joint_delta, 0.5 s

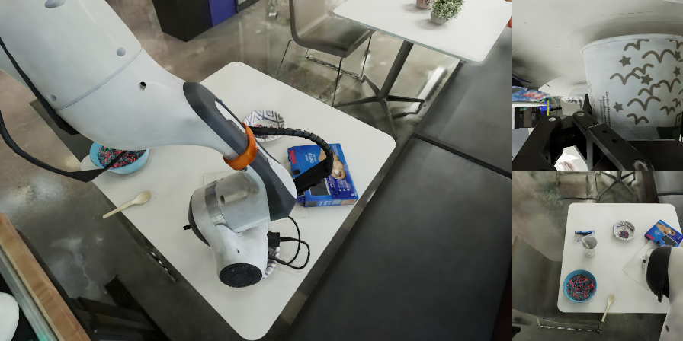R joints -5 50 -25 -116 113 110 -155, 596 -143 55, 68 53 -50, -61 79 1, 72. Camera 313 -405 650, 43 37 -82, 64 -77 -1

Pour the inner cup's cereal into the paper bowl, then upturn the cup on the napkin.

R493469473466470481498515
